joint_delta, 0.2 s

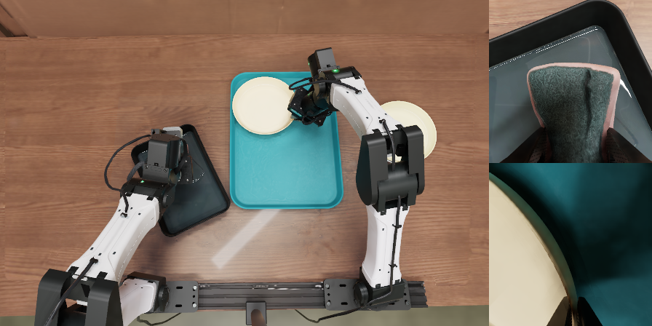R joints 11 133 103 -52 -20 39, 468 -104 31, 12 34 -93, -44 -83 -35, 5. L joints -11 78 37 -16 -7 -10, 323 206 81, 56 0 -83, 1 -100 1, 36. Camera 51 32 900, 31 0 -95, -1 -100 -1

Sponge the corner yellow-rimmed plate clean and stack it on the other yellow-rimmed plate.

R466431517420487471495 L497559440581495500464
